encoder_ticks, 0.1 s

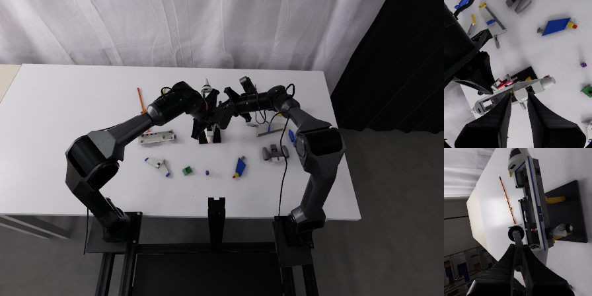R joints 6 108 -73 69 52 -13, 392 -37 186, 23 80 -56, -15 -54 -83, 9. L joints -48 97 -87 2 58 70, 304 -5 231, 35 -28 -90, -81 39 -43, 21. Camera -191 -29 918, 49 -1 -87, 2 -100 2
2121,3278,1214,2832,2634,1906,9,1502,3147,1054,2075,2710,2846,21

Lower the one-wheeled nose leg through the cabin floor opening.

2131,3281,1180,2888,2636,2016,0,1479,3165,1032,2137,2732,2925,22
